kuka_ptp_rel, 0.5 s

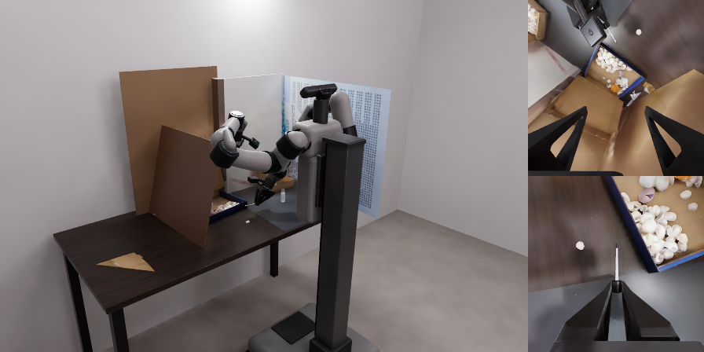R joints -74 19 -115 -89 69 3 0, 335 38 50, 14 55 -82, 97 -26 -1, 15. L joints 50 108 103 -142 23 2 -88, 356 168 312, 29 2 -96, -64 75 -18, 89. Camera -1056 1175 845, 72 -61 -34, -65 -76 0

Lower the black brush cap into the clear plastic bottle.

R: PTP_REL {A1 -2.25, A2 1.14, A3 0.37, A4 -2.20, A5 0.80, A6 0.94, A7 -0.47}
R: GRIP(8.8)
